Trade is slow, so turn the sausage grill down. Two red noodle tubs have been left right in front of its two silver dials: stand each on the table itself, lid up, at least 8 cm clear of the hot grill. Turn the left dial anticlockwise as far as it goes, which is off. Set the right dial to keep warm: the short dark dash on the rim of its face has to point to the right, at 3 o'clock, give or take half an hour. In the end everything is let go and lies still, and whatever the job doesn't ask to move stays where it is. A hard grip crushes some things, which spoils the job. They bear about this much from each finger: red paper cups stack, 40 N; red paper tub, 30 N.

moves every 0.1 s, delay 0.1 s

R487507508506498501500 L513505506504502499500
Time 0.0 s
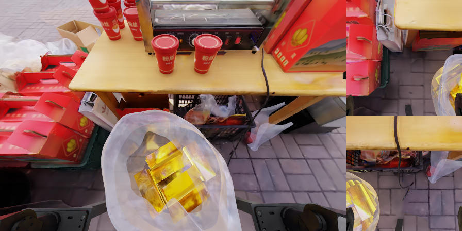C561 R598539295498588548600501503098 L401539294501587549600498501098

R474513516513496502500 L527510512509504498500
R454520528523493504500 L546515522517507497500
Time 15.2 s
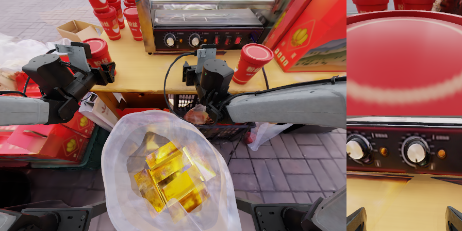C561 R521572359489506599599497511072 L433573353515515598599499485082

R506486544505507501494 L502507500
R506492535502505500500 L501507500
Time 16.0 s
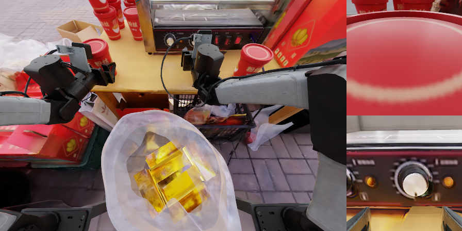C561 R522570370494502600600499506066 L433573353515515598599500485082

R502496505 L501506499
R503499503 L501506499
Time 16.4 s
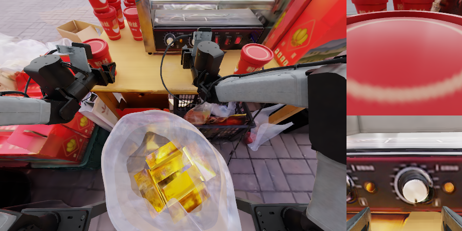C561 R522569372494502600600498506066 L433573353515515598599500485082

L501506500
L501506499
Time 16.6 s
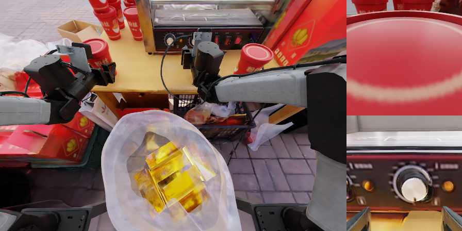C561 R522569372494502600600498506066 L433573353515515598599500485082

R500498499 L501506499
R500498499 L501506500
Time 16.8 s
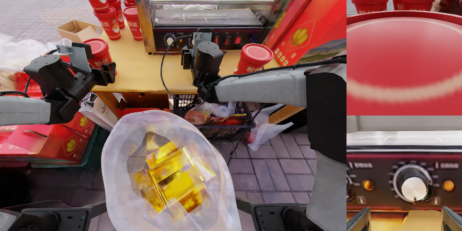C561 R522569372494502600600498506066 L433573353515515598599500485082

R500498499 L501506500
L501506500
R500498500 L501506500
R500498499 L501505500
R500498499 L500505499
R505499508 L500500499498500500517
R510500516 L500495499498500500517
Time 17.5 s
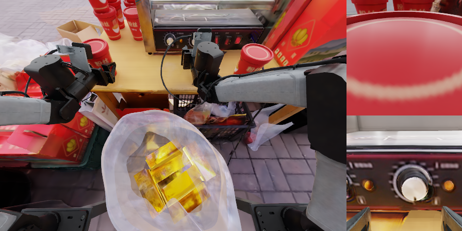C561 R522569372494502600600498506066 L433575353516517597599500484088

R509500522 L500490500500500500510
R507504524 L498477502506499499500
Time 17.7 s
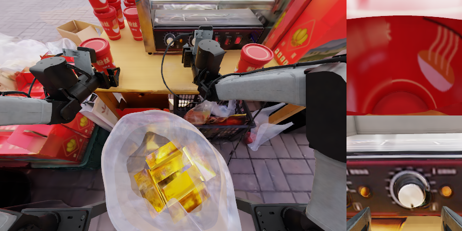C561 R525567375497500600600499503066 L434579352517524596599499483098

R499508520 L494470491508498499500
R494510516497497498500 L492467478508498499500
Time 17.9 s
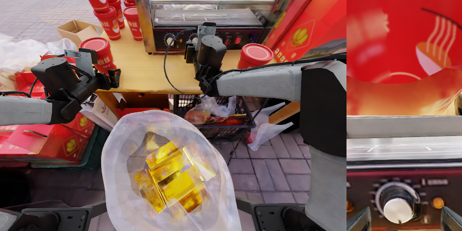C561 R527567379499499600600500501066 L434579352517524596599499483098

R493510511497497520500 L489463458508498499500
R495509508497497541500 L487452446511498498500
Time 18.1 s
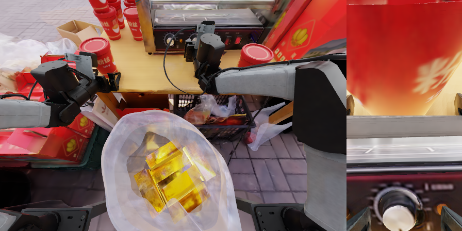C561 R526567381498500600600502502066 L433582346517529594598500482098

R496509506496497559500 L487448452513498497500
R497508505496497569500 L489444464516498497500
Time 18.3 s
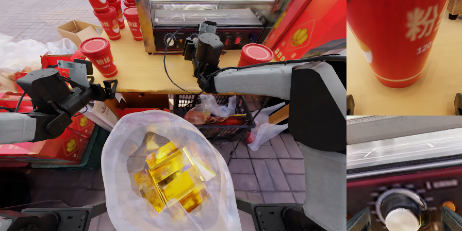C561 R525568382498500600597525502066 L431581335517531594598500482098

R498507504497497574500 L492448482516498497500
R498507503497497577500 L494456492514497497500
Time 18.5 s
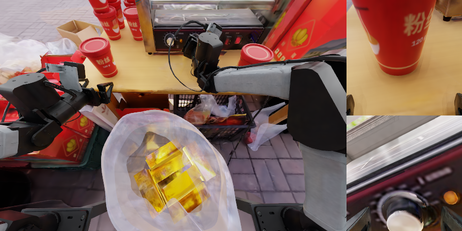C561 R525568382498500600583556502066 L431578331517529594598500482098

R497508502497497578500 L494459499514497497500
R497507502497497579500 L494459500514497497500
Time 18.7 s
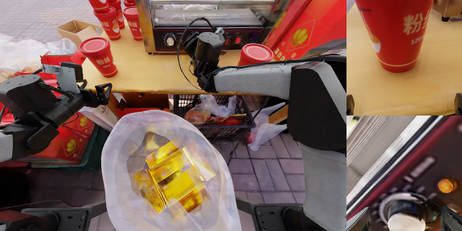C561 R524568382498499600557582501066 L431579331517530594598500482098

R497507502497497558495 L494458501515497497500
R497507502498497536495 L494458501515497497500
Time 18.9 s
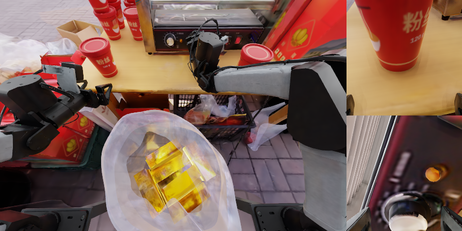C561 R524568382499499600527596501064 L431578331517529594598500482098

R497507502498497519490 L495459502514497497500
R497506502498497510490 L495464502513497497500
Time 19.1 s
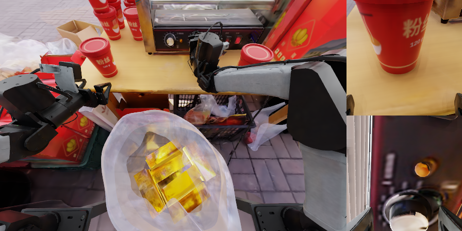C561 R523568382499499600516599501058 L431575330517526595598500482098

R497506502498497506490 L495473503510498498500
R497507502499497504490 L496483503507498498500
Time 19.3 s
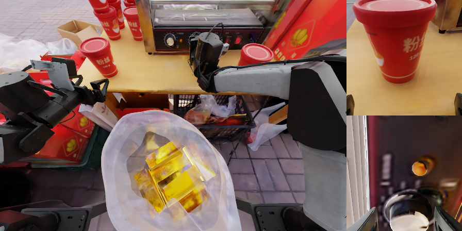C561 R523569382498499600512599501050 L431570330518521596598500482098

R498506502499498502490 L497490502504498499500
R498504501499499501490 L498494502503499499500
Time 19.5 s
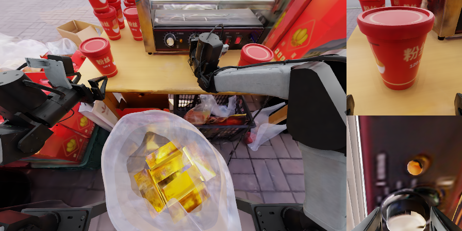C561 R523569383497500600510599500043 L431569331518518597598500482098

R498502501499499500490 L498497501
R498502501500499499495 L498499501
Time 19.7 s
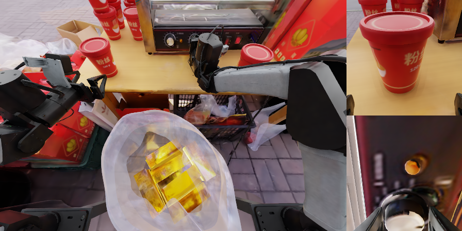C561 R523569383497500600510600500043 L431568331517517597598500482098

R498502501500499499495 L499502500
R498501501500499479495 L499503500
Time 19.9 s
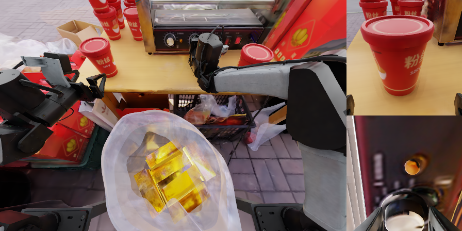C561 R523569383497500600510600500043 L431567331517516597598500483098

R498501501501499459505 L499504500
R498500501501499442500 L500504500
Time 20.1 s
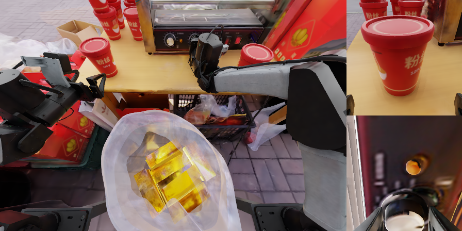C561 R523570383497500600520598501043 L431567331517516597598500483098

R498500501501499432500 L500503500
R498500501501499428500 L500503500
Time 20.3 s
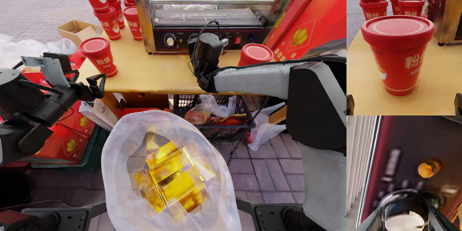C561 R524569383497500600547588501043 L431567331517516597599500483098

R498501501501499425500 L500503500
R499501501501499424500 L500503500
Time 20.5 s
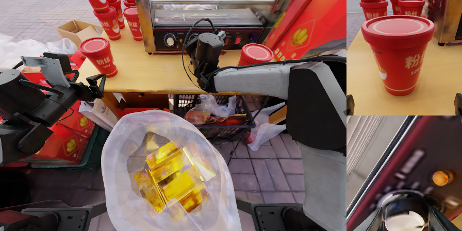C561 R524569383497500600573568502043 L431567331517516597599500483098

R499501501501499423500 L500503500
R499501501501499423500 L500503500
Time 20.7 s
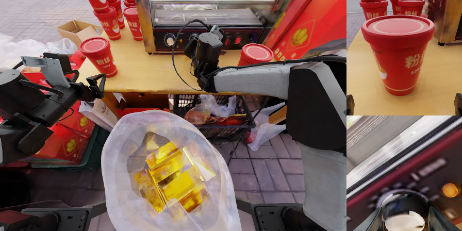C561 R525569383497501600592540503043 L431567331517516597599500483098

R499501501501499423500 L500502500
R499502501501499443500 L500502500
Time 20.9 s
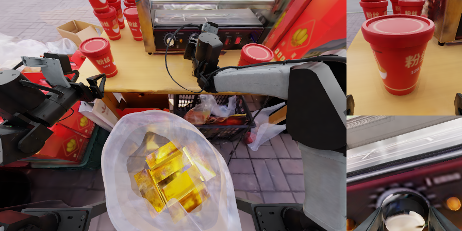C561 R525568383497501600600506503043 L431567331517516597599500483098

R500501501500499463500
R500502501500499479523
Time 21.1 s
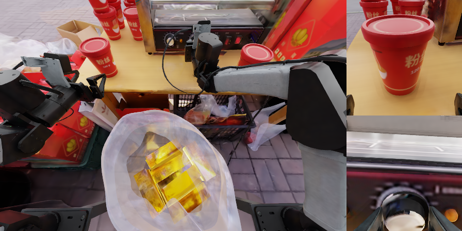C561 R525568383497501600599485503043 L431567331517516597599500483098

R500502501499499487523
R500501501500500492514
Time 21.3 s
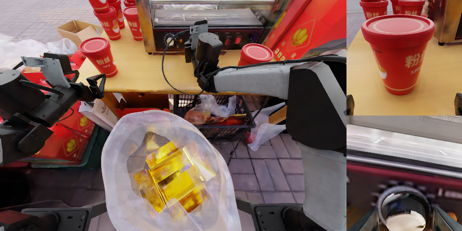C561 R525568383496502600598479504065 L431567331517516597599500483098

R500499500500500494500
R500499500501500496500
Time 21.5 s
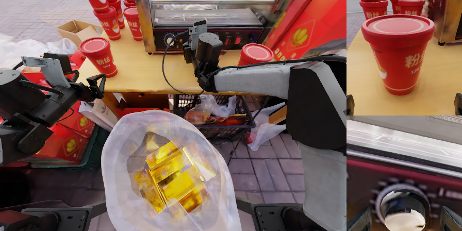C561 R525568383496502600597475504065 L431567331517516597599500483098

R500498499
R500497496
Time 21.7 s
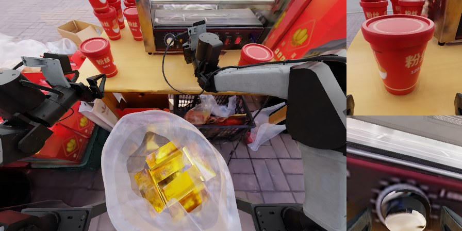C561 R525568383496502600596473505065 L431567331517516597599500483098

R500497493
R501496488
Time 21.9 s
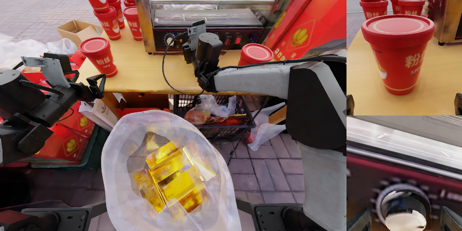C561 R525568383496502600596472505065 L431567331517516597599500483098

R501496483
R501494476
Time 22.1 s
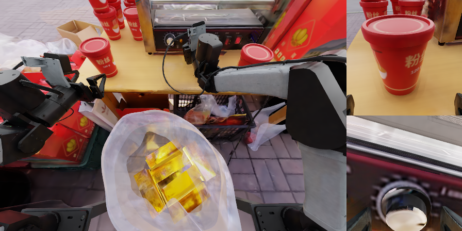C561 R526572382496505600596471505065 L431567331517516597599500483098

R502482473503501504500
R493472468505501507500
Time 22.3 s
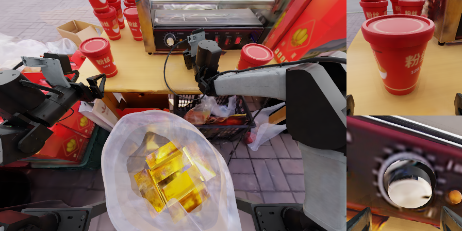C561 R526575380496507600595470506065 L431567331517516597599500483098

R484472464505501510500
R469472467506502513500
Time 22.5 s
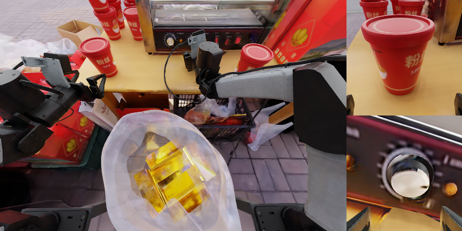C561 R524575376494508600595470508065 L431567331517516597599500483098

R460472472506503516500
R456471482506504517500
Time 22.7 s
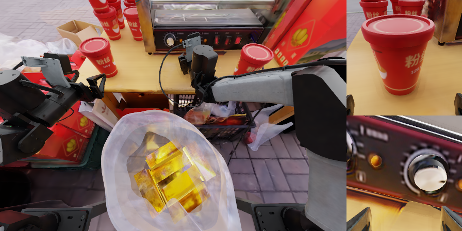C561 R516575371492508599596473510065 L431567331517516597599500483098

R454472492505505518500
R464484501503506517500
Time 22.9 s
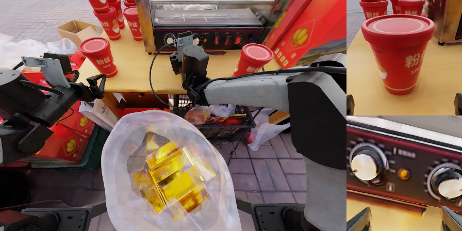C561 R507566370491501600598481509065 L431567331517516597599500483098

R474504504498506514500
R488515504495506512500
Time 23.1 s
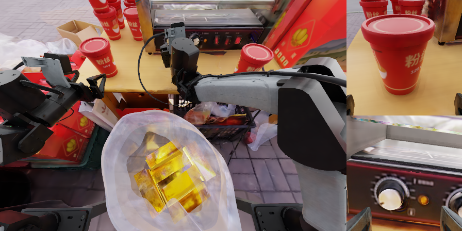C561 R501564371491498600599488508065 L431568331517516597599500483098

R495514502495505511500
R500508499497504509500
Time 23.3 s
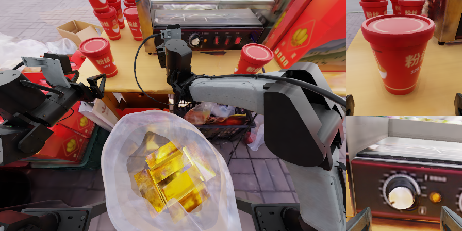C561 R499567372493501600599491507065 L431568331517516597599500483098

R500502497498504508500
R500501497499504506500
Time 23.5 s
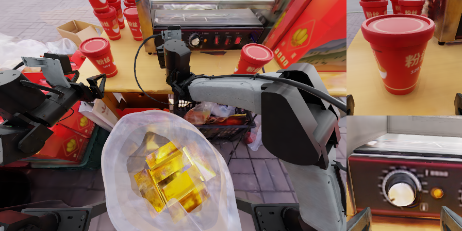C561 R499567372493501600600493507065 L431568331517516597599500483098

R500501497499503505500
R500503496499503504500
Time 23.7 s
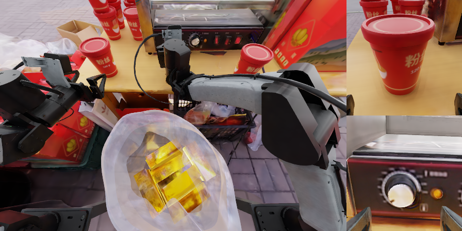C561 R499567372493501600600494507065 L431568331517516597599500483098

R500504496499503504500
R499504496499503503500
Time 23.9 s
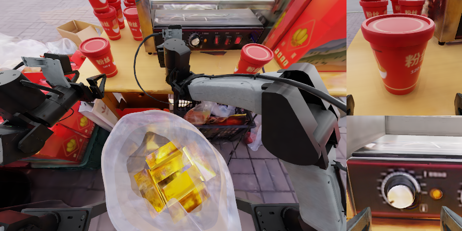C561 R500567372495501600600496505065 L431568331517516597599500483098

R499503497
R500503499
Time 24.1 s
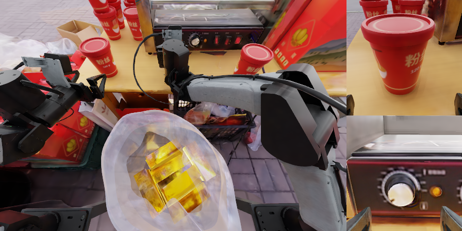C561 R499568371496502600600497504065 L431568331517517597599500483098

hold
R502499501
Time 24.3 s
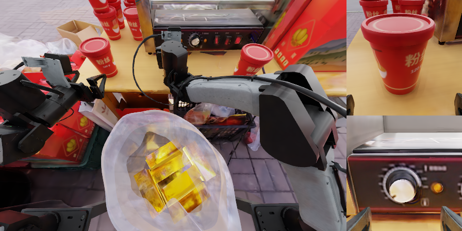C561 R499568371496502600600498504065 L431568331517517597599500483098

R501498501
R501498501
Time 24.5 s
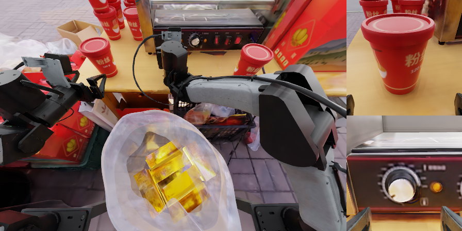C561 R499568371496502600600498504065 L431568331517517597599500483098

hold
R501498501
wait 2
R498501509
R495504518
R495506523
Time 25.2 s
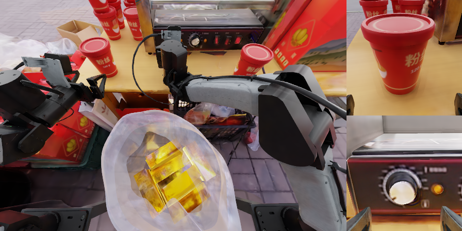C561 R498567373496500600600499504065 L431568331517517597599500483098

R499511524
R503511521497500497500
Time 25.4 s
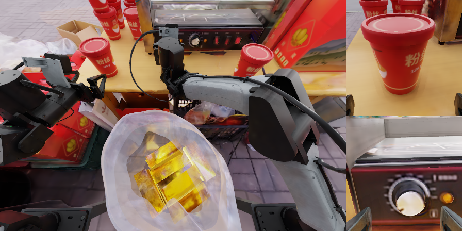C561 R497567376497500600600500503065 L431568331517517597599500483098

R503508519498499498500
R501506513498498520500
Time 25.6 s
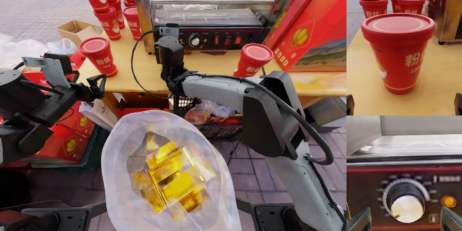C561 R498568379499500600600499501065 L431568331517517597599500483098

R498506509498497541500
R497507506498497559500
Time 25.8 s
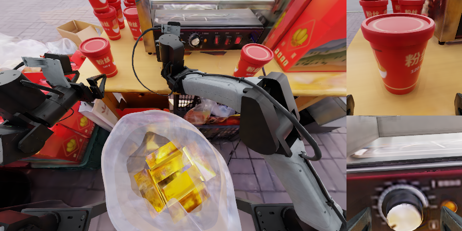C561 R498568381500500600599513500065 L431568331517517597599500483098

R497507506498496568500
R498507505498496573500
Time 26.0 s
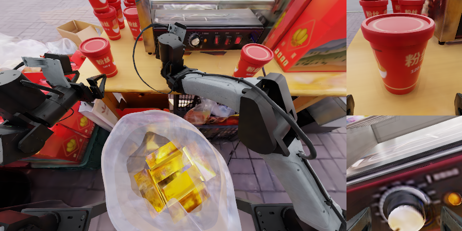C561 R497568381499500600590543501065 L431568331517517597599500483098

R499507504498497575500
R499506503498497577500
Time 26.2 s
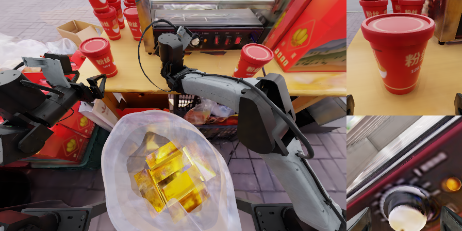C561 R497569381499500600569572501065 L431568331517517597599500483098

R499505503498497577500
R499505503498497556495
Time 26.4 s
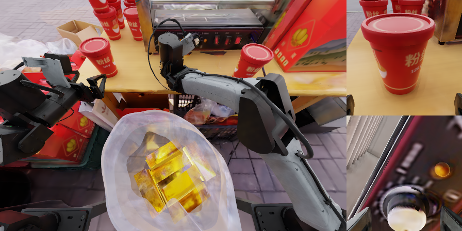C561 R496569381499499600538593501065 L431568331517517597599500483098

R499505503499497534495
R499505503499497517490
